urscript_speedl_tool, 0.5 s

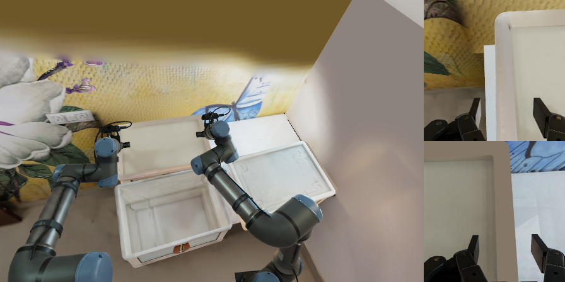R 102 1027 766, -14 85 51, 97 1 25, 59. L -348 1027 648, -14 82 55, 97 0 25, 58. Camera 1342, 11 81 57, 99 -13 0

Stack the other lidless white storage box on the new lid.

speedl(in_tool([-0.007, -0.002, -0.112, 0.00, 0.00, 0.00]), a=5) # right
rq_move(86) # right
speedl(in_tool([-0.005, 0.001, -0.115, 0.01, -0.01, -0.01]), a=5) # left
rq_move(85) # left
